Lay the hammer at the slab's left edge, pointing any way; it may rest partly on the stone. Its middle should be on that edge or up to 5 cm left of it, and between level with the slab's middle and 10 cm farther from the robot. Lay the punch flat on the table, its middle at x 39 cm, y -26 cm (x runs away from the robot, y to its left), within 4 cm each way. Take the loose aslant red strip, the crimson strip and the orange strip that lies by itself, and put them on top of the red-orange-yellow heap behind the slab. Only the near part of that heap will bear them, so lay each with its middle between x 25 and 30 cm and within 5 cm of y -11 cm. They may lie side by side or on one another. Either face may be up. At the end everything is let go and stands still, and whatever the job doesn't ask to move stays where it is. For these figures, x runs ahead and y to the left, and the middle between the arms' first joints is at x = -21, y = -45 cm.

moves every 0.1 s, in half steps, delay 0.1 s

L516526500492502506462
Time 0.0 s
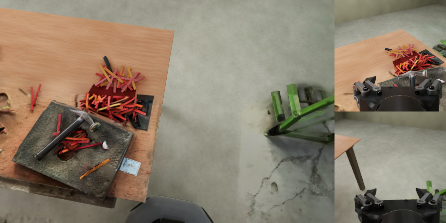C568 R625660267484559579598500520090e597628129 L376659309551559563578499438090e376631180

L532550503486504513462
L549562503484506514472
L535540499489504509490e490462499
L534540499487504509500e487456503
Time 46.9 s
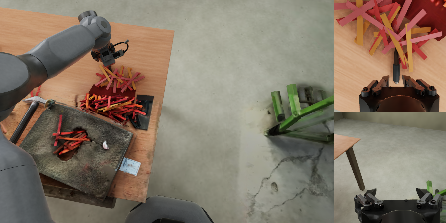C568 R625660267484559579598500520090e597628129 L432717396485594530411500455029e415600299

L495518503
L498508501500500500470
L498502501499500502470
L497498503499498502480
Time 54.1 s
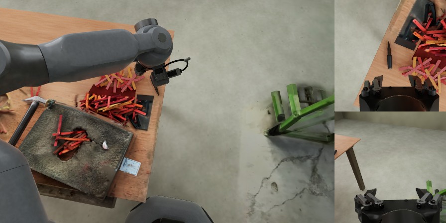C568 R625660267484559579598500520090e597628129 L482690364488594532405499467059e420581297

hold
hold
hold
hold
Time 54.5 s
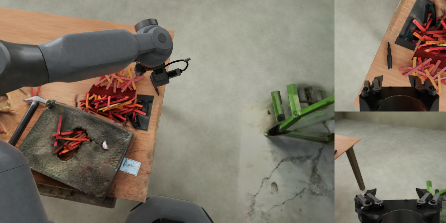C568 R625660267484559579598500520090e597628129 L482690364488594532405499467059e420581297

hold
hold
hold
hold
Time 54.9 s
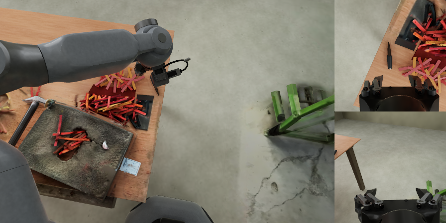C568 R625660267484559579598500520090e597628129 L482690364488594532405499467059e420581297

hold
hold
hold
hold
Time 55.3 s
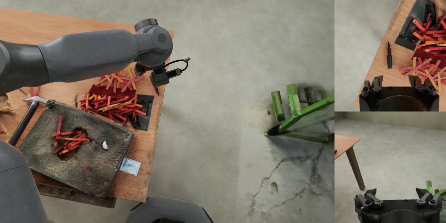C568 R625660267484559579598500520090e597628129 L482690364488594532405499467059e420581297

done
